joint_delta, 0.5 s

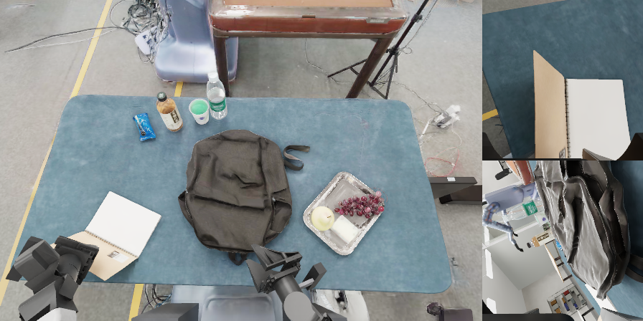R joints 44 46 15 9 16 117, 235 -39 151, 84 42 -35, -46 17 -87, 74. L joints 36 69 52 -36 -6 -30, 240 416 118, 42 43 -80, 87 -43 22, 50. Camera 200 -17 885, 39 1 -92, -1 -100 -1

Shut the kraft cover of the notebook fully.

R509501484509523485500 L462569564516399500499
